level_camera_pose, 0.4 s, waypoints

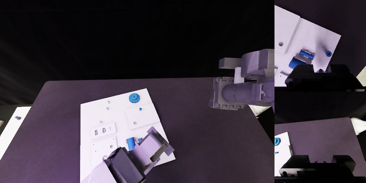R 280 396 216, 7 82 57, 99 -1 -11, 21. L -7 525 31, 24 95 21, 64 1 -77, 10. Camera 565, -2 81 58, 100 3 0
R570599304507582557599499489021 L498631258524595521564501423010

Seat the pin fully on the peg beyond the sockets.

L482617275522591536583502445000
